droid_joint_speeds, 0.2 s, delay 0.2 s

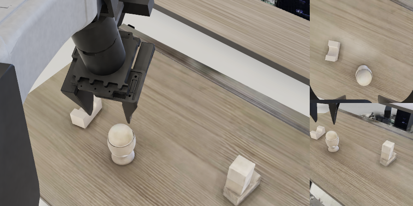R joints 31 84 73 -62 3 5, 239 139 135, 28 11 -95, 43 -90 2, 60. Camera -12 -177 593, 50 45 -74, 66 -75 0

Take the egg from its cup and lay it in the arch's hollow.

[-0.04, 0.14, 0.03, 0.05, 0.00, -0.04, 0.19]
